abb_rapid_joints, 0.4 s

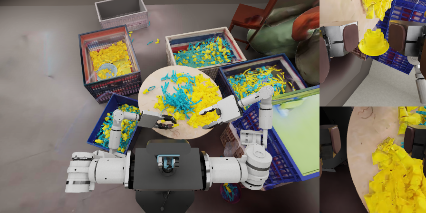R joints 143 -61 79 81 -99 118 -63, 387 -286 173, -5 64 -76, 100 8 0, 101. L joints -94 -105 107 -112 -52 93 -47, 394 -76 91, -3 -93 -38, 24 -37 90, 37. Camera -102 27 1354, 46 1 -89, 0 -100 -1
T_ROB_R: MoveAbsJ [142.7,-61.1,78.8,80.7,-98.6,117.8,-63.5], vmax, fine, tool0;
T_ROB_R: g_MoveTo 100.8;
T_ROB_L: MoveAbsJ [-93.8,-105.0,106.8,-112.3,-51.6,93.5,-46.6], vmax, fine, tool0;
T_ROB_L: g_MoveTo 37.4;

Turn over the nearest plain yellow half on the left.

T_ROB_R: g_MoveTo 101.0;
T_ROB_L: MoveAbsJ [-89.2,-110.2,113.4,-111.4,-43.0,89.4,-80.1], vmax, fine, tool0;
T_ROB_L: g_MoveTo 36.7;
